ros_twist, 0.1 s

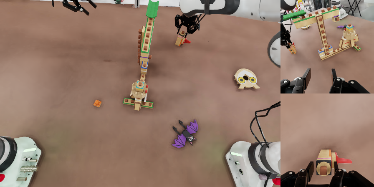R 671 -259 90, -2 1 -100, -51 -86 0, 46. L 615 222 277, -40 -75 -53, -82 55 -16, 46. Camera 5 1 790, 37 -2 -93, 2 -100 3

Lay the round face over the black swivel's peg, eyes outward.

right_twist: {linear: {x: -0.003, y: -0.001, z: 0.058}, angular: {x: 0.00, y: 0.00, z: 0.00}}
right_gripper: {position: 0.046}
left_twist: {linear: {x: 0.000, y: 0.000, z: 0.000}, angular: {x: 0.00, y: 0.00, z: 0.00}}
left_gripper: {position: 0.046}
